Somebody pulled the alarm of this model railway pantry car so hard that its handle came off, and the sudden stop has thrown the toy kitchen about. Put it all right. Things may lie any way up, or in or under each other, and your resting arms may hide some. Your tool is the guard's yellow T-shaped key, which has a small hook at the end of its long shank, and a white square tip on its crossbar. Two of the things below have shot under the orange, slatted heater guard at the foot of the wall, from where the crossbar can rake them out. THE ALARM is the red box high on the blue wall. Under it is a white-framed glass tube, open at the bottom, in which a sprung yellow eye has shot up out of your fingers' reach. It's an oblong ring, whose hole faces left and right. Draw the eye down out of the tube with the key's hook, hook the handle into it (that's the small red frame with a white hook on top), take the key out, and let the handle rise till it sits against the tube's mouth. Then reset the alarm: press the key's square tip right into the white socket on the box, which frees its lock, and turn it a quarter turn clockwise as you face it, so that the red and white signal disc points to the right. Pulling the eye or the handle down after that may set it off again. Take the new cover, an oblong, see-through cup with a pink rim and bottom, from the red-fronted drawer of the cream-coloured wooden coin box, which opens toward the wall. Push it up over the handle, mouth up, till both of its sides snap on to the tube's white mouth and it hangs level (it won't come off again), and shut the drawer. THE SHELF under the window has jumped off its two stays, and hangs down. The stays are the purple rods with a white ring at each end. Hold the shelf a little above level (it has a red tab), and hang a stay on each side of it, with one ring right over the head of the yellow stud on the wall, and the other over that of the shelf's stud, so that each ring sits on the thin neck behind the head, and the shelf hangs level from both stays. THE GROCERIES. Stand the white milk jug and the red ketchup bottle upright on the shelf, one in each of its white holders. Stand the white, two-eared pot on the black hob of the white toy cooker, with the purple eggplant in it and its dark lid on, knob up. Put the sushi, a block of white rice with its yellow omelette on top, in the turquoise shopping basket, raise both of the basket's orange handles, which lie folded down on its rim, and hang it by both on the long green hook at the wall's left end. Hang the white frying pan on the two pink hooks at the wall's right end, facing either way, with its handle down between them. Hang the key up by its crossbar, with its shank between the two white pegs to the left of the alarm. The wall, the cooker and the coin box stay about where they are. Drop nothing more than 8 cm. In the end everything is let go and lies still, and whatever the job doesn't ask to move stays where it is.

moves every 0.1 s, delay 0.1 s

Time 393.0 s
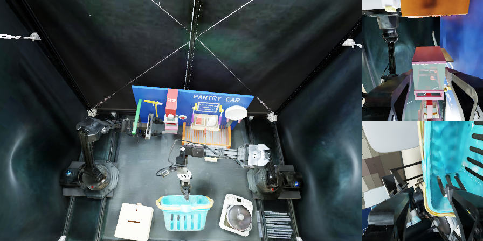C563 R523765282504548412502588548044 L498781378599514495505501600044

hold
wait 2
L499496500500501499490
L497492501
L497488502499501499490
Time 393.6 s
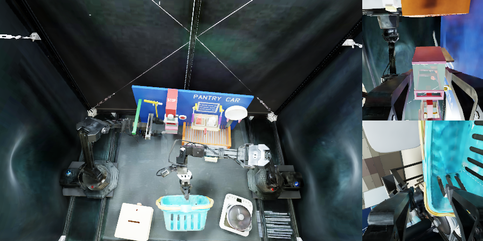C563 R523765282504548412501588548044 L498780378599514494506501600044

L497484501
L499480500
L500479500
L500478501
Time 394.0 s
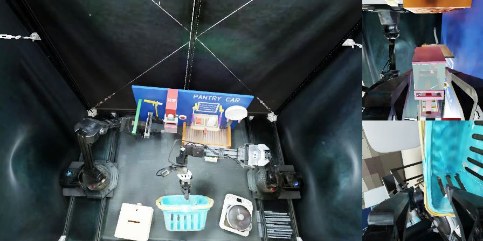C563 R523765282504548412501588548044 L498776378599513493507503600044

L500479501
L500479501
L500479501
L500484501
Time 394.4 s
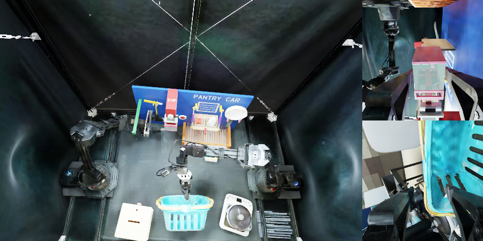C563 R523765282504548412501588548044 L498770378599513492507503600044

L500490501
L500495500
L500495500
L500495501
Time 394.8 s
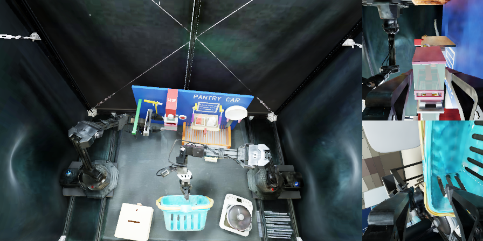C563 R523765282504548412501588548044 L498768378599513492507503600044

L500496501
hold
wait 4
L500500501501501499490
L500501503500503498490
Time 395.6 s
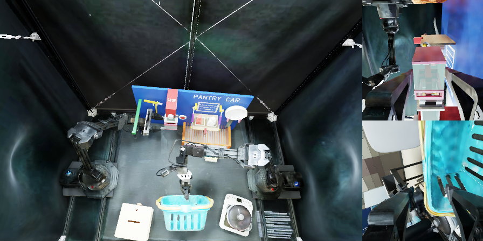C563 R523765282504548412501588548044 L498767378599512493507502600044

L500501502
L500503501
L500501500
L500499500
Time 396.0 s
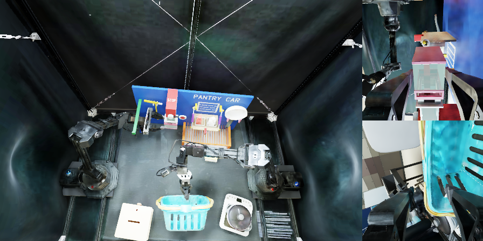C563 R523765282504548412501588548044 L498766379599511491509501600044

L500496501
L500493501
L499491500
L499490500
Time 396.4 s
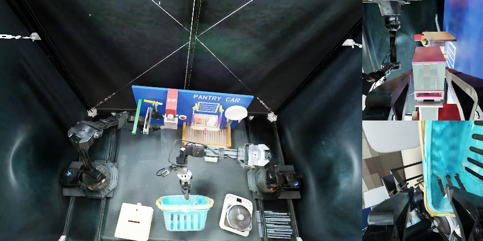C563 R523765282504548412501588548044 L498765379599511490510502600044

L500490501
L500488501
L500489501
L500492501
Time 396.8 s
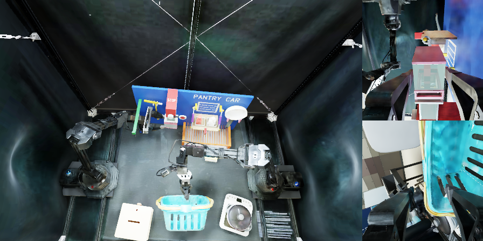C563 R523765282504548412501588548044 L498763379599512490510502599044

L500497500
L500497500
L500497500
L500497500
L500497500
L500497500
L500497500
L500497500
hold
L500501500
L500504501
L500505500
L499508501
L499511501
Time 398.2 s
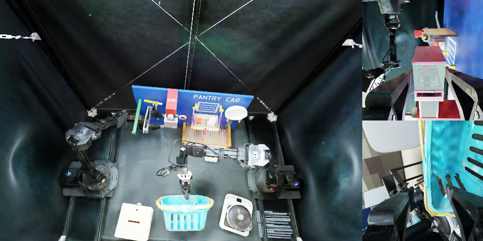C563 R523765282504548412501588548044 L498762379599511490510501600044

L499511501
L499510500
L499510500
L499510500
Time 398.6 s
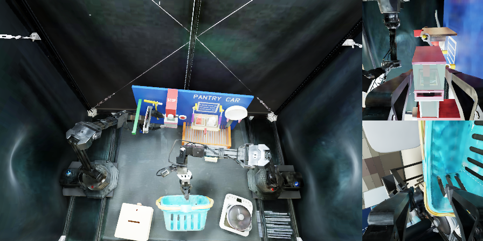C563 R523765282504548412501588548044 L498762379599510490510500600044

L499510500
L499510500
L499509501
L499509500
L498508500
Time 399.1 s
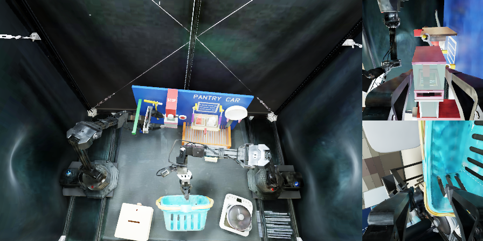C563 R523765282504548412501588548044 L498762379599509490510500599044

L498507500
L499507500
L499507500
L499507500
R501505490 L499504500500499501490
R501509479 L499502501
R501512472 L499502501500500500514
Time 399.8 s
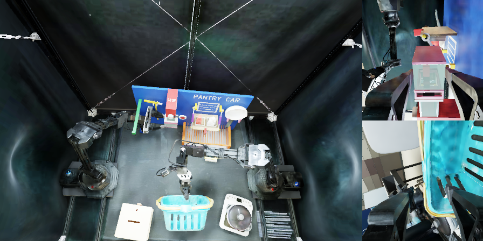C563 R522765281503548412502588548044 L498762379599509490510500600044

R503513468 L499502501500500501509
R503511473 L499502500500500501507
R503510478
R502508484 L495500498
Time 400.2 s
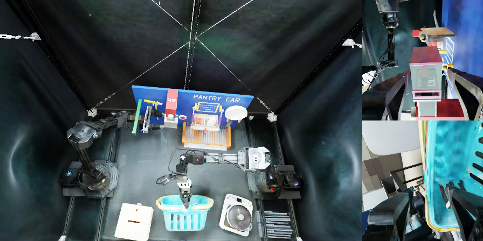C563 R523770272503548412502588548044 L497763380599509491509500600053

R502506487 L488500498
R502505491 L481499499
R502504494 L478497499
R503503495 L480495488
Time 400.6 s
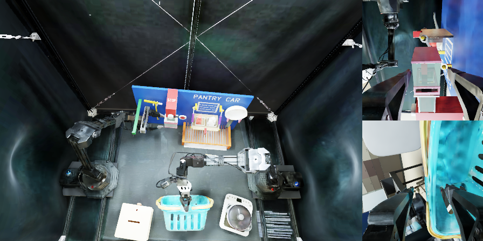C563 R522770270503548412502588548044 L493764380599510491509501600053

R503503496 L483496478
R502503496 L490497470
R502502496 L495497469
R501502497 L497497472
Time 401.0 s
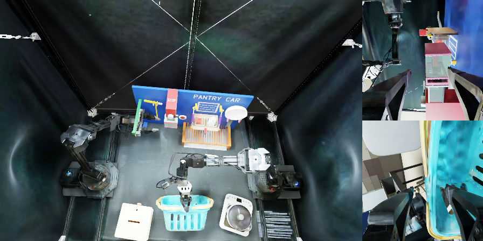C563 R523771269504548412501588548044 L487764373599510492508501600053

R501502499 L500497481
L501498483
L501499484
L501499483
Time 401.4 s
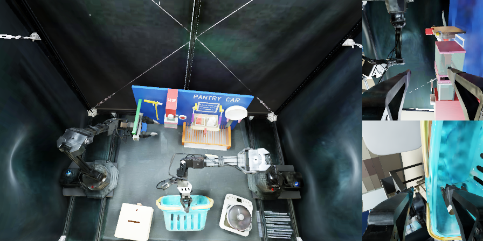C563 R523771268504548412501588548044 L486763368599510492508501600053

L501499485
L501499486
L501498487
L501499487
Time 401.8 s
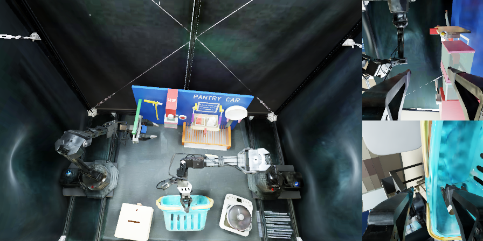C563 R523771268504548412501588548044 L485763365599510492508500600053

L501500488
R500501501500500499460 L501500491
R500501500500500500460 L502500494
R500500500500500500471 L502500495
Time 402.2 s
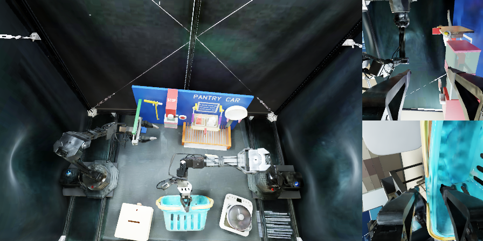C563 R523771268504548412501588548012 L485763363599509492508500600053

R500500500500500500489 L502499495
R500500500500500500489 L502499495
R500500500500500500489 L502500496
hold
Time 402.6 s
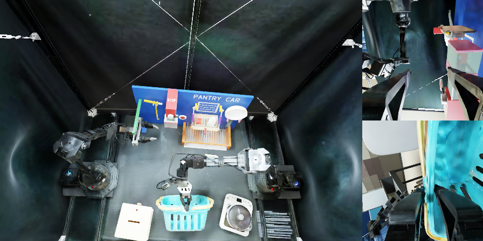C563 R523771268504548412501588548012 L486763362599510491509500600053

hold
hold
hold
R499488502502500500490
R499477504504500500490
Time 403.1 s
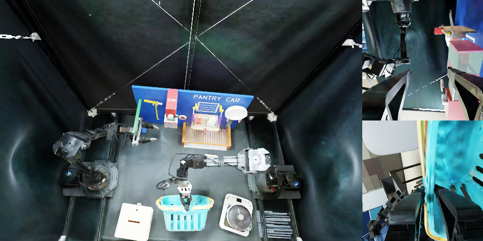C563 R523771269504549413502587549012 L486763362599510491509500600053

R497472508512500502490
R496470510518500504490
R496475509522500505490
R497480507523499505490
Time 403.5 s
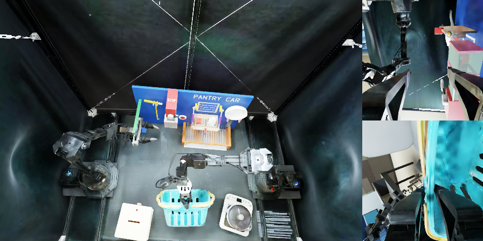C563 R523767271505561421504579561012 L486763362599510491509500600053

R497487507524499504490
R496490507524499504490
R495494509524500505490
R495495509524500505490
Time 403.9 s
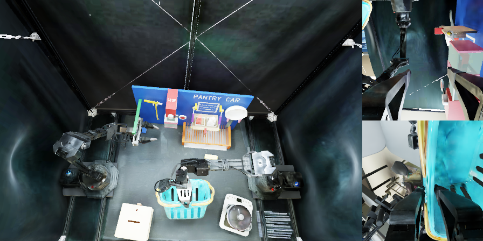C563 R523767274507583444501556583012 L486763362599510491509500600053

R495499510523500505490
R495501511523499505490
R494506512524500504490
R493510513524501504490
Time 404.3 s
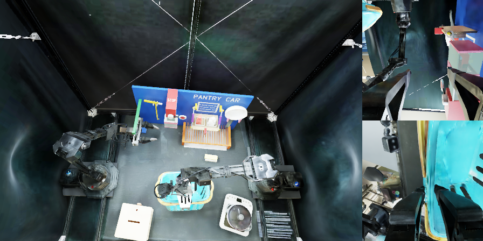C563 R522769277505595469498531595012 L486763362599510491509500600053

R493515512523501503490
R493517511521501503490
R493514509517501503490
R494512507513500503490
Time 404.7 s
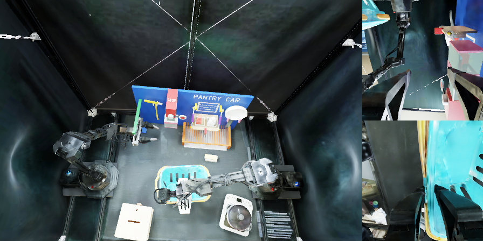C563 R522775279504599490497510599012 L486763362599510491509500600053

R495512507511501502490
R496511507509501501490
R497510506508501501490
R497509506507501501490
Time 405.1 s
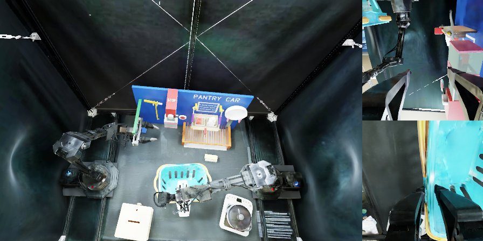C563 R521779280503600501496499600012 L486763362599510491509500600053

R497508505507501502490
R497509505508501502490
R497506504506501502490
R498504504504501501490
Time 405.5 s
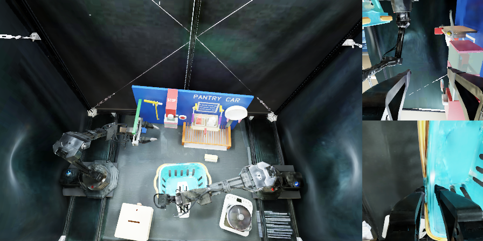C563 R521782281502600509495492600012 L486763362599510491509500600053

R497501504503502501490
R498500504502502501490
R497500504
R497499503
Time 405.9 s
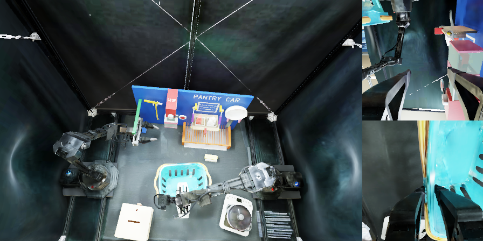C563 R521782281502600509496491599012 L486763362599510491509500600053

R498499503
R498499502
R498499501
hold
